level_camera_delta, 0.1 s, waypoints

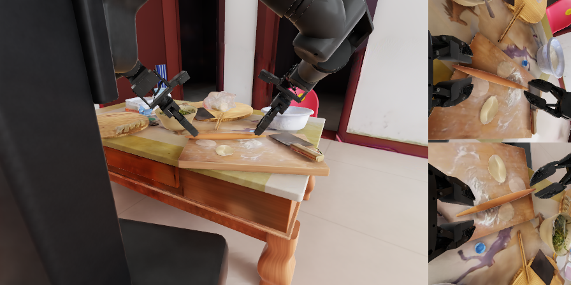R 174 300 836, -51 84 18, 32 -1 95, 35. L -79 300 823, 59 77 23, 36 0 -93, 35. Camera 363, 0 39 92, 100 0 0

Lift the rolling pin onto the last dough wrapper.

R500513493499503500502 L497514498500501501501
